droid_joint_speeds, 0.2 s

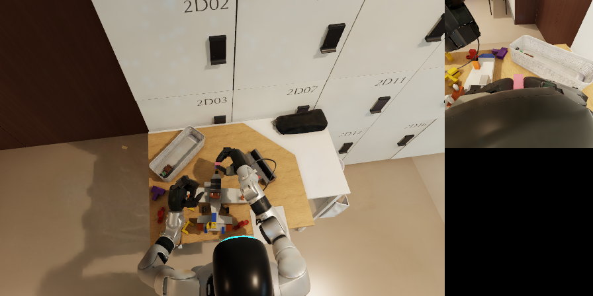R joints -49 -3 18 24 -15 48 7, 410 28 157, 9 90 -43, 100 -9 2, 10, tips -28 75 128, -26 91 123, -56 43 54. L joints -21 39 -53 22 -56 -61 10, 296 92 228, 4 -90 43, 82 28 50, 23, tips 7 69 129, 3 97 131, 43 42 58. Camera -32 39 1115, 47 -3 -88, -7 -100 0

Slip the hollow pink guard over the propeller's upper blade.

[0.00, 0.02, -0.01, 0.09, 0.00, -0.08, -0.03, 1.00, 0.000, 0.000, 0.000, 0.000, 0.000, 0.000, 0.000, 0.000, 0.000, 0.00, 0.00, 0.00, 0.00, 0.00, 0.00, 0.00, 0.70, 0.000, 0.000, 0.000, 0.000, 0.000, 0.000, 0.000, 0.000, 0.000]
